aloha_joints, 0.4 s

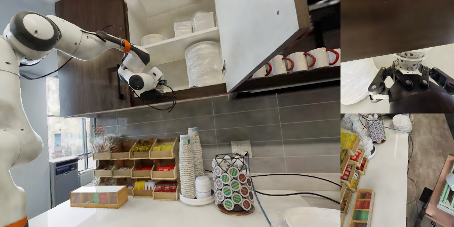R joints -38 -4 46 -105 142 146 -131, 728 164 755, 85 47 24, -51 84 15, 74. Camera 8 -613 461, 72 69 8, 70 -71 -10
[-0.671, -0.064, 0.810, -1.824, 2.475, 2.545, -2.283, 0.84]

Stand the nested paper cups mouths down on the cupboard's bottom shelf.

[-0.675, -0.037, 0.812, -1.833, 2.496, 2.503, -2.487, 0.85]
